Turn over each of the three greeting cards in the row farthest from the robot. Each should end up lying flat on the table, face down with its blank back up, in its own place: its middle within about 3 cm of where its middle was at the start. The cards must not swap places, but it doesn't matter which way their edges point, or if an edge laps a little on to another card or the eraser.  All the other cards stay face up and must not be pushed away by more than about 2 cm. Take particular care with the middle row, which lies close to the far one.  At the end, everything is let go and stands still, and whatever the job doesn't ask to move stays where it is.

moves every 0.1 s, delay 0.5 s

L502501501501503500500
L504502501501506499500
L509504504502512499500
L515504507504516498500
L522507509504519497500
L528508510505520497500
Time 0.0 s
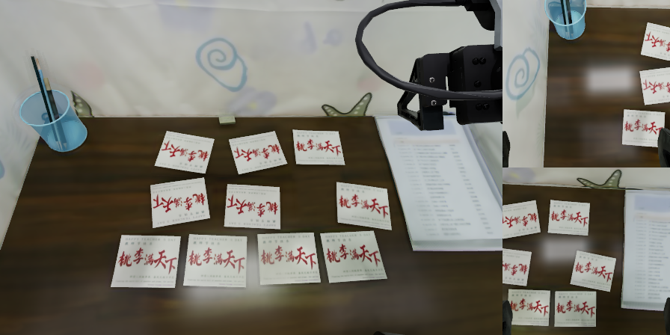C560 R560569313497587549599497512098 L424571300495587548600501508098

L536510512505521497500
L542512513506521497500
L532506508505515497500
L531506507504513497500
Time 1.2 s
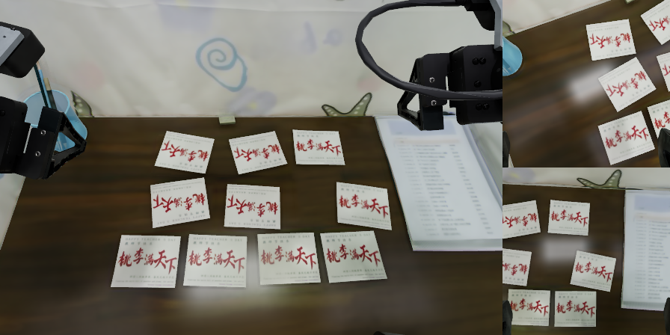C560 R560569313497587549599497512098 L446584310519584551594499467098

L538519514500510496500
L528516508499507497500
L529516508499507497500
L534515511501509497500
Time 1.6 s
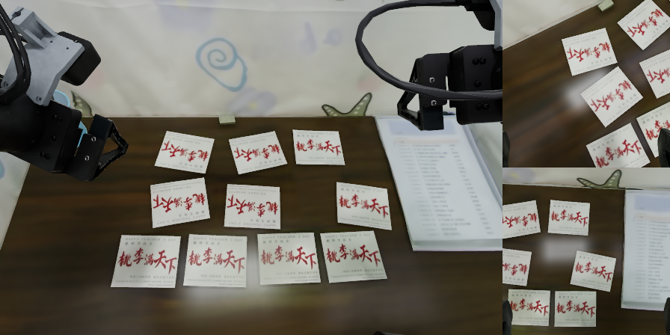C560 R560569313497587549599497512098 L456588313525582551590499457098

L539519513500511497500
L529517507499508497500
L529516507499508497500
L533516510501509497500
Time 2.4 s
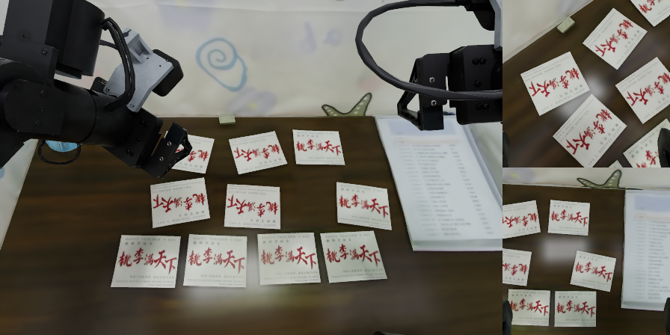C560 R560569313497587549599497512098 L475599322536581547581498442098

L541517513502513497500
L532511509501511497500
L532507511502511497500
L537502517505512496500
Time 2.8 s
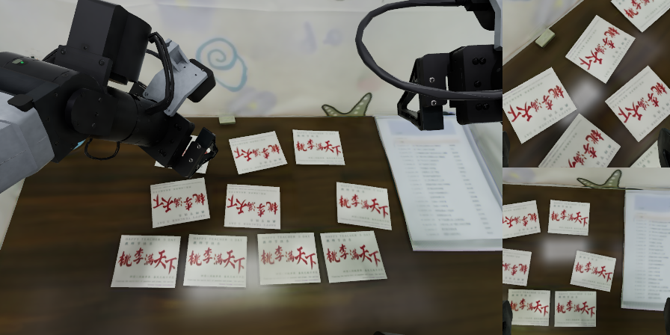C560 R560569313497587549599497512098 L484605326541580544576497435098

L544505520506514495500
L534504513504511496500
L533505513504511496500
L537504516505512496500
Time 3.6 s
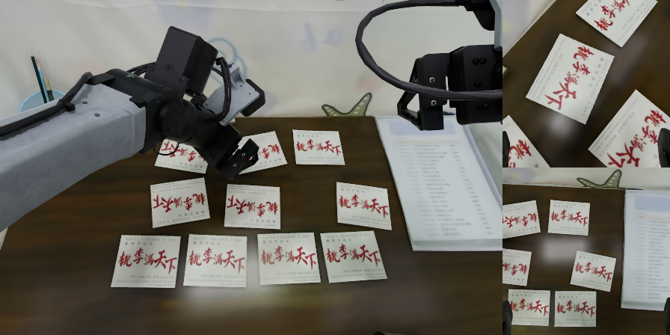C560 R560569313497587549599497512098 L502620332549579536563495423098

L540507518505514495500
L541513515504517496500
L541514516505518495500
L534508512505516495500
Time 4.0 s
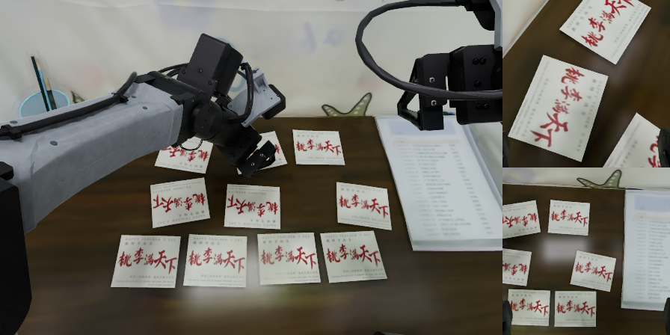C560 R560569313497587549599497512098 L511626337553579532556496417098

L531508510505516495500
L531506510505517495500
L528504508504516495500
L524507505504516496500
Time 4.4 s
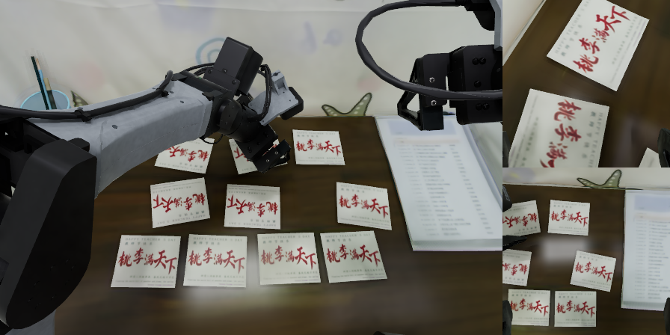C560 R560569313497587549599497512098 L522632343558577527545497411098

L522505504504515496500
L520503504504515495500
L517501502503513495500
L515500502503512495500
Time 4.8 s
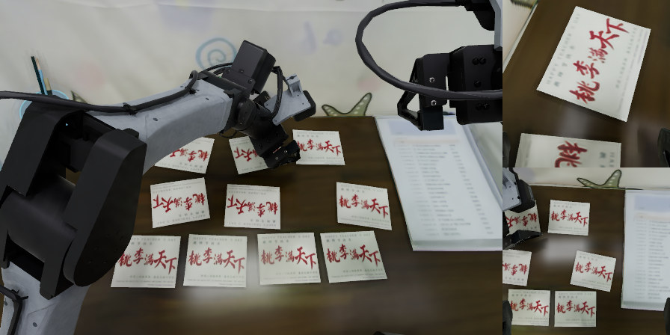C560 R560569313497587549599497512098 L528638347563575521534498406098

L513500502503512496500
L512500503503512496500
L511501503503512495500
L509501503503510495500
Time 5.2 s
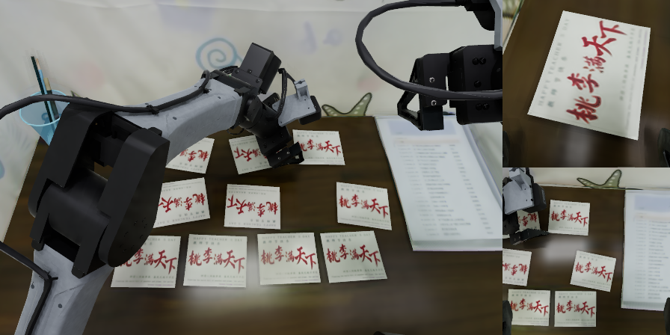C560 R560569313497587549599497512098 L532642348566574515523499403098

L508500502503508496500
L507498501502506496500
L507496502502504496500
L506495501501503497500
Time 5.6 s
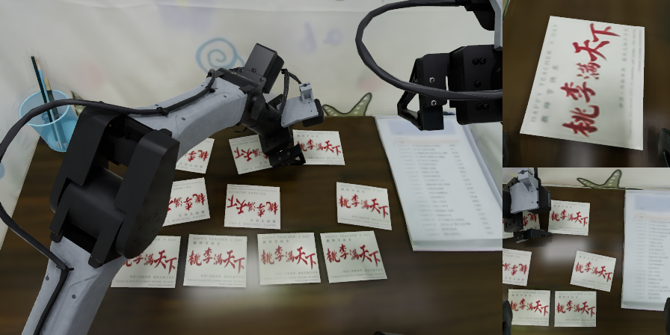C560 R560569313497587549599497512098 L534643348567573510516499401098

L506496502501503497500
L505496502501503497500
L505496501501503497500
L504498500501503497500
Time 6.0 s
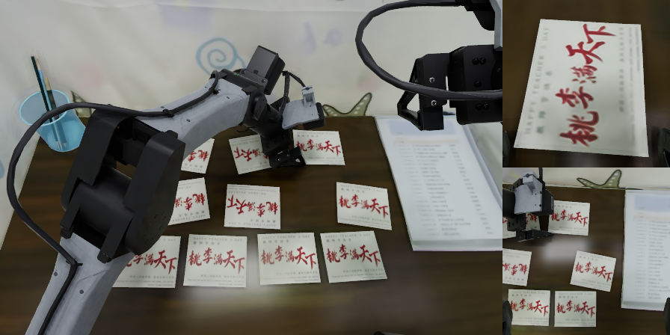C560 R560569313497587549599497512098 L535645348569572507510500401098

L503498500
L502499500
L501499501
L500499501
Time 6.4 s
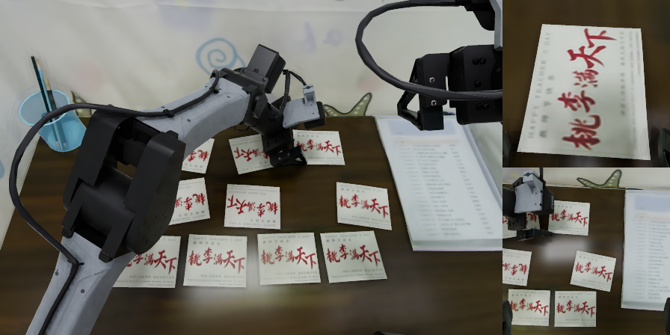C560 R560569313497587549599497512098 L536644349569572507510501400098

L500499502
hold
hold
hold
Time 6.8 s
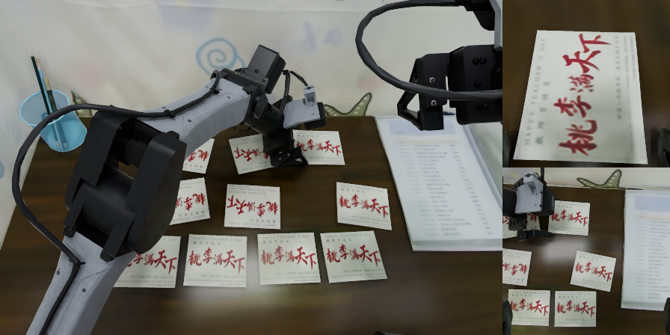C560 R560569313497587549599497512098 L537644348571570506507501400098

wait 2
L502502501
L504504500
L505505500
L504507499
L502508499
L501507499
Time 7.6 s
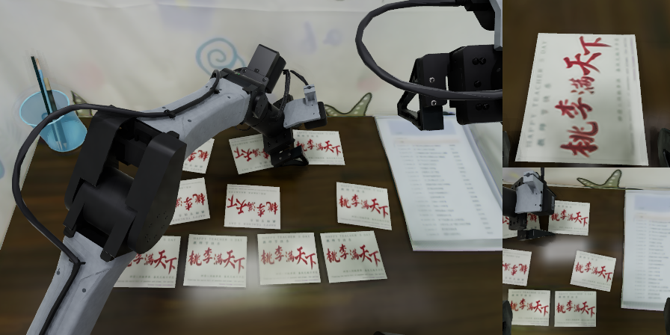C560 R560569313497587549599497512098 L537644349571570506507501400098

L501505498
L500505497
L500505496498499502500
L500505497
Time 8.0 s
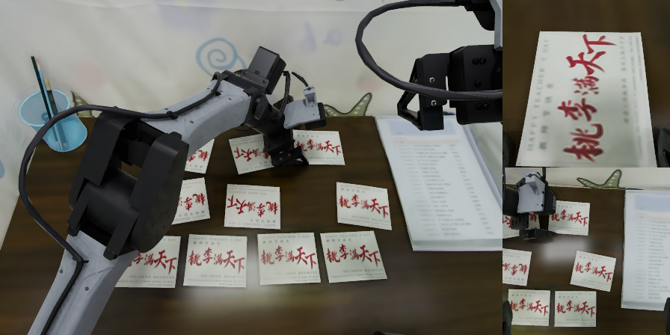C560 R560569313497587549599497512098 L537645350572569507507502400098

L500504497
L500504498
L500504498
L500503498
L500503498
L500503498
L500503498
L500502498
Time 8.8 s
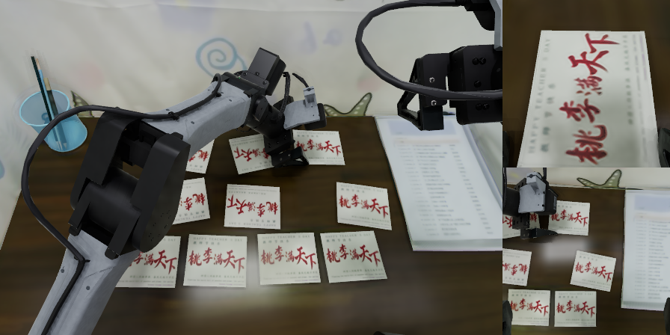C560 R560569313497587549599497512098 L537646350572569507507502400098

L500502499
L500502499
L500502499
L500502499
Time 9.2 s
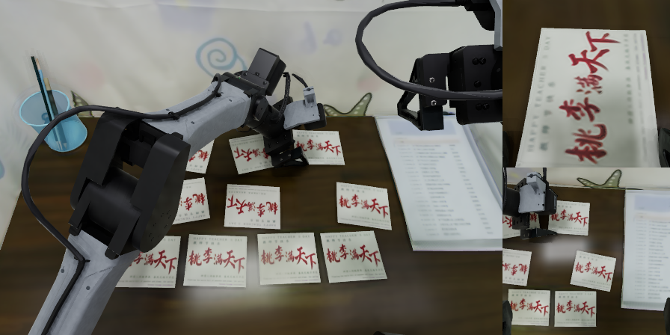C560 R560569313497587549599497512098 L537646350571570507508502400098

L500502499
L500502499
L500502499
L500502499
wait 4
L501501499499500499500
L501501499499500499495
L500501499499500499495
L500500500499500500495
L499501501499500500495
L499500501499499500495
L499500501499500500495
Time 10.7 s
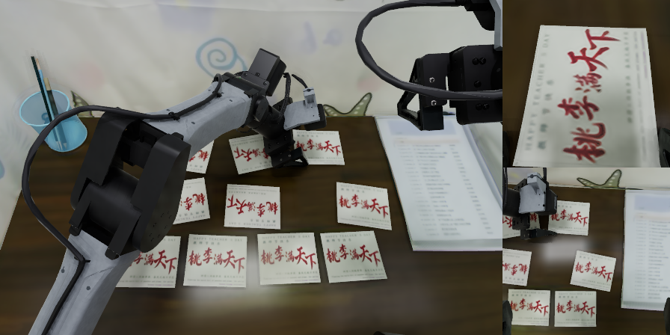C560 R560569313497587549599497512098 L537646349571570507508501400096

L499500500499500500495
L499500501500500500495
L499501501500500499508
hold
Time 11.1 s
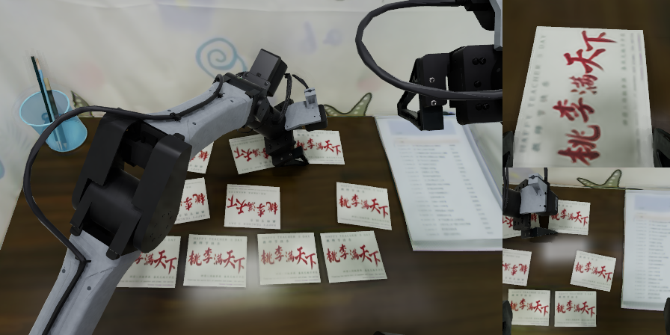C560 R560569313497587549599497512098 L538646349571570507508501400090

hold
hold
hold
hold
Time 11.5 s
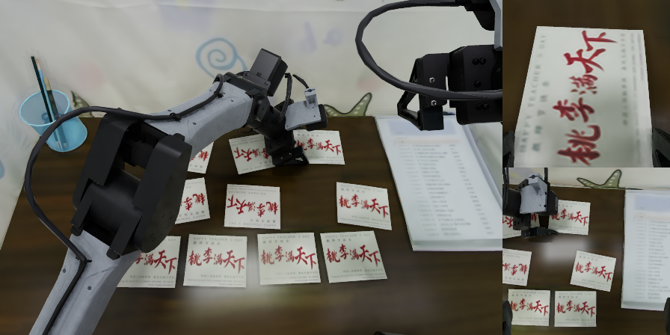C560 R560569313497587549599497512098 L538646349571570506508501400089

hold
hold
R499501500500502504500 L500494499
R498502500501504507500 L501487500502500499500
R494505501502506513500 L500483499499498498500
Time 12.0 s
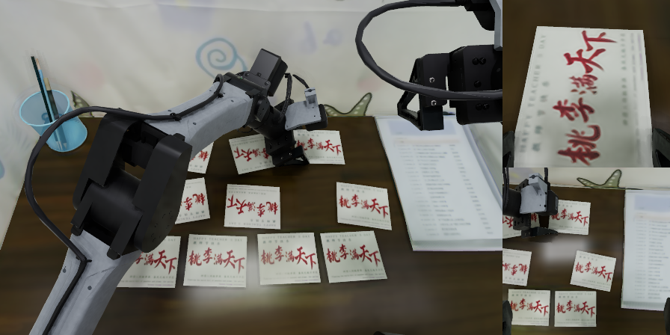C560 R560569313497587549599497512098 L538646349571570506508501400089

R490506502503508517500 L499478497496496497500
R484507502503510520500 L494469493490491494500
R480509502503510521500 L490459489485487491500
R476513503503511522500 L484452487482484489500
R472515503502511523500 L480447489481483488500
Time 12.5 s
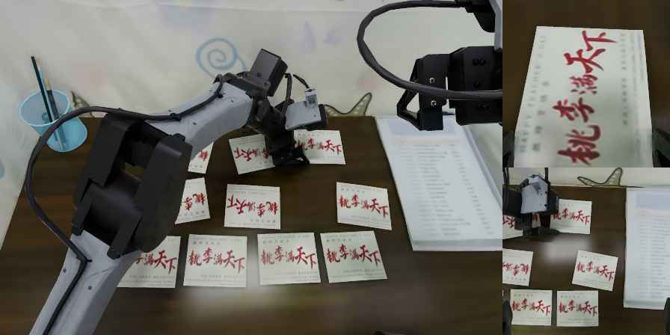C560 R560571313495587549600501509098 L538646349571570506508501400090

R467519503501511523500 L477443491482482487500
R463521503501510524500 L477440492483482486500
R462523503500511524500 L477438492484483485500
R462524503499511524500 L477438491484483485500
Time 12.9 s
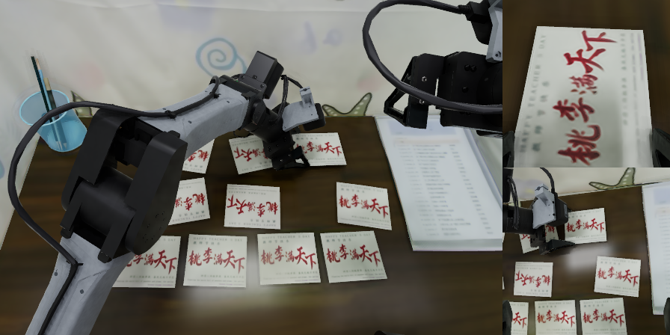C560 R557574314487584553599515501098 L536645346574568503514489402090

R462524503499512524500 L475441490484484485500
R462525503498512523500 L474444489483484485500
R463526503498513523500 L473446489484484485500
R465526504497513522500 L473448488483484486500
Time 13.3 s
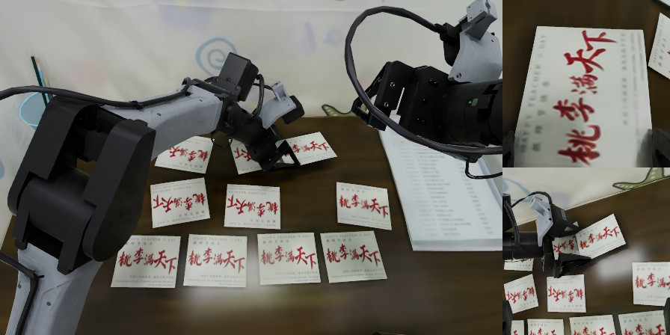C560 R547581317476577559593535492098 L528640341578562503531466411090

R468527504497514522500 L472449487483485486500
R469526505497515521500 L472451487484485486500
R470526506497515520500 L471453487484485486500
R471526507496516520500 L471455487483485486500
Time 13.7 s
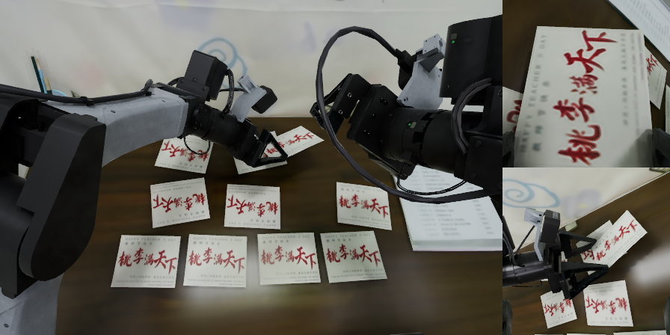C560 R532591320463567564581558487098 L517631337584553507542443430090

R472528509496516519500 L471456487483485486500
R473531510495516519500 L471458486483485487500
R475528510495516519500 L473459486483485487500
R479526510495515518500 L475461487485485487500
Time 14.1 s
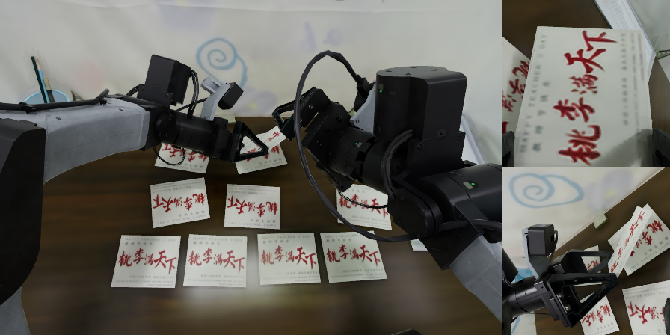C560 R519598322455556569564574482098 L507625333588546512546425452090

R489519507496513512500 L484466491490490490500
R492516507496512511500 L486469491489490490500
R490512507498512512500 L487471492490490491500
R490512506499510511500 L487471492491491492500
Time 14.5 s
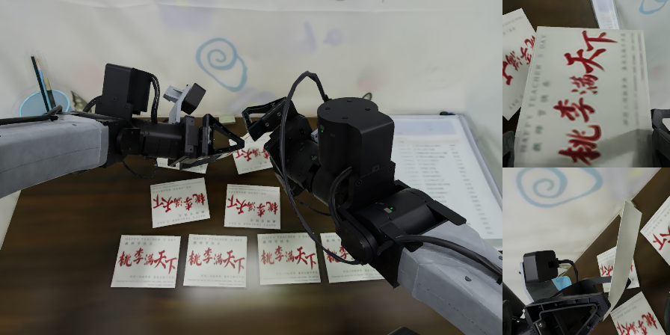C560 R506605325451545575545586477098 L496619329590539519543413477090

R493514505498510510500 L489471494492490492500
R495511505498510510500 L491472494493491492500
R495509505498509510500 L491474494492491492500
R498508504498508508500 L493475496494493494500
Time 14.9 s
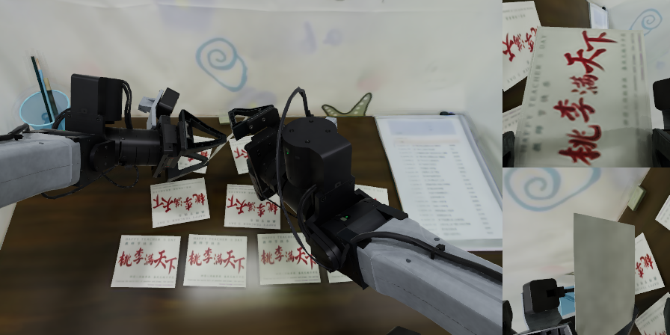C560 R500608328452538579528592473098 L491617326590535525537407497090

R498508503499508509500 L494475496493492494500
R497507503500508510500 L496475495493490493500
R497509503499508510500 L495476495492489493500
R499510502498509510500 L497479497490489493500
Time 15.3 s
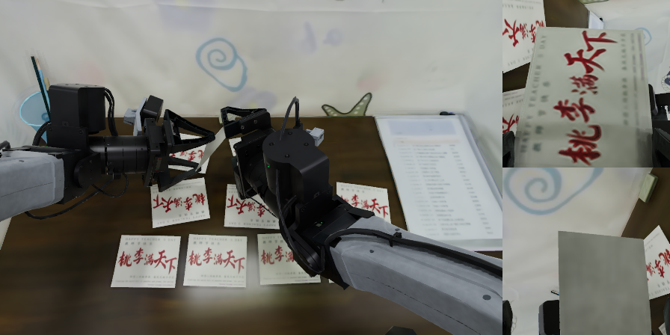C560 R496610330453533582517594471098 L488615324590532529531405510090

R500508502499509510500 L498481499490489493500
R501507501499507507500 L499482501495491495500
R503507501498505503500 L499482501498494498500
R503505500498503501500 L498481502502496499500
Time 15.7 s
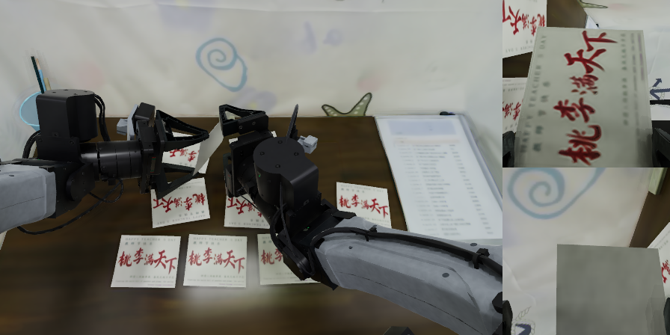C560 R494611331455527585504596472098 L487613323590530532524405522090

R502504500 L499480502504497500500
R502504500 L499480502505498500500
R502503500 L499480502506498500500
R502504499 L500483501505499500500
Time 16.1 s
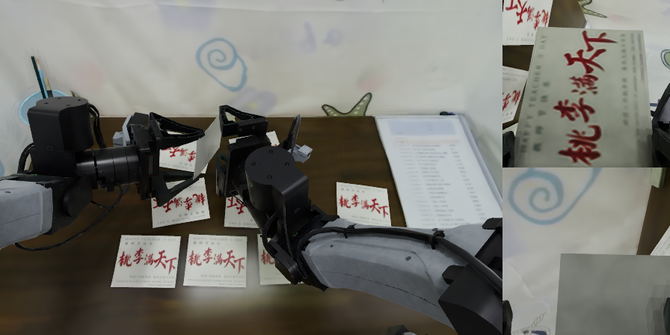C560 R493612332458523588493596472098 L486613322588529537515408537090

R501504499 L500490501503499500500
R500503499 L500495501
L500498501
hold
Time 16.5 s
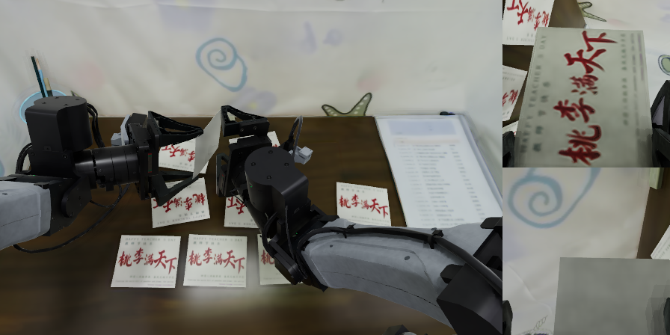C560 R493612332458523588492595471098 L485611322588529538514408537090

hold
L501498500
hold
hold
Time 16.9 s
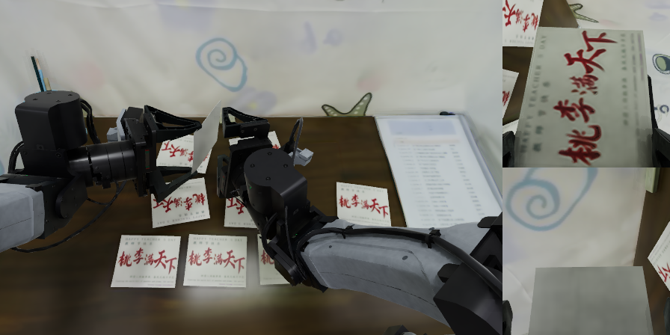C560 R493613332459524588492595471098 L485608322587528540514407535090

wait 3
R497502501
R494503502
R492502503
R491496505
R491491506503501502500
R491487508504501503500
R491485509504501503500
R491484509503501503500
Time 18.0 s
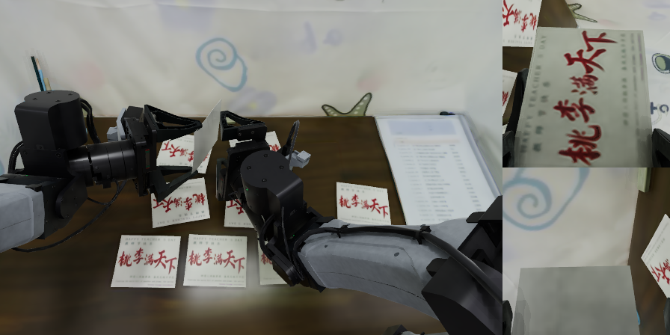C560 R492616331459526587494595469098 L485608322587528540514407534090

R490484509503501503500
R491486509503501503500
R491488508503501502500
R491488507503500502500
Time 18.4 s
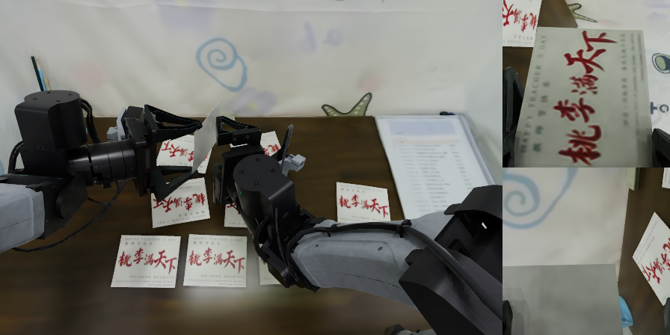C560 R491618331460527587495595468098 L485608322587528540514407534090

R490486508503500503500
R489485507503500503500
R489485507503499503500
R490485507503499503500
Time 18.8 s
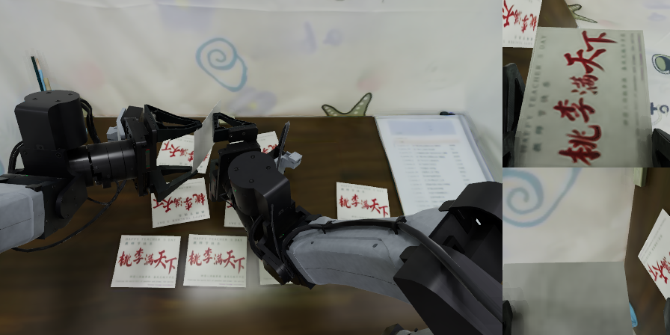C560 R490617332460527588495595469098 L485608323587528541514407534090

R490485506503498503500
R490485506503498503500
R490485506503498503500
R490485506503498503500
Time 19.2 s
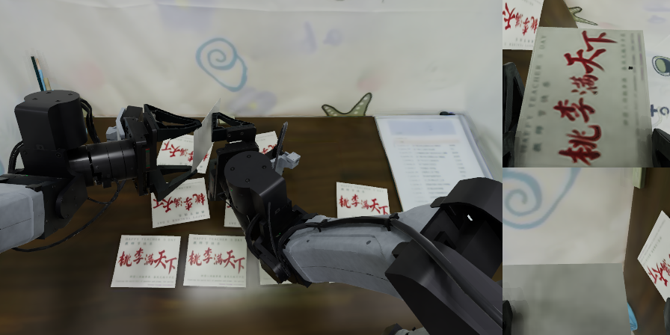C560 R489617332461527588494595469098 L485608323587528541514407534090

R491486505503498502500
R494490502
R496495500
R498500499
R501501499 L498502503
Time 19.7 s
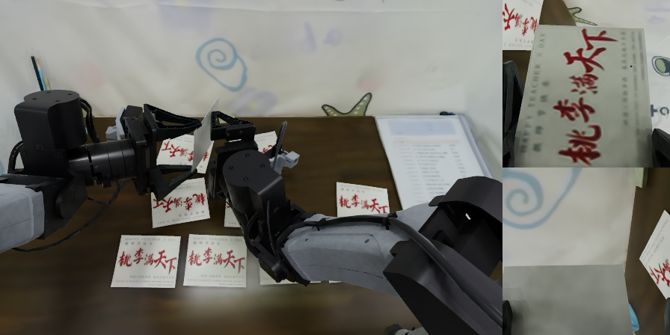C560 R489616333462525589493595470098 L485608323587528541514407534090

R502501499 L498503503
R502501499 L498503503
R502501499 L498503503
R502501499 L498502503
